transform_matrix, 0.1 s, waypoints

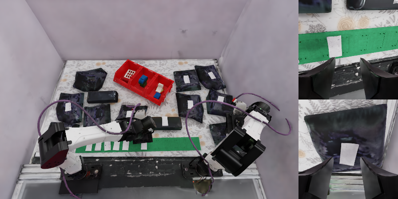R 179 -473 80, 33 2 -94, 0 -100 -3, 48. L 141 -23 77, 33 -25 -91, 1 -96 27, 47. Camera -126 -34 912, 52 -1 -85, -2 -100 0
right matrix: 0.944 -0.002 0.330 0.179 -0.011 -1.000 0.025 -0.473 0.330 -0.027 -0.944 0.080; gripper: 0.048
left matrix: 0.943 0.011 0.333 0.141 0.100 -0.963 -0.252 -0.023 0.318 0.271 -0.908 0.077; gripper: 0.047

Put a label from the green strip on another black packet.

right matrix: 0.942 0.004 0.337 0.172 -0.039 -0.992 0.121 -0.403 0.334 -0.127 -0.934 0.106
left matrix: 0.931 -0.004 0.364 0.143 0.043 -0.992 -0.121 0.051 0.361 0.128 -0.924 0.083
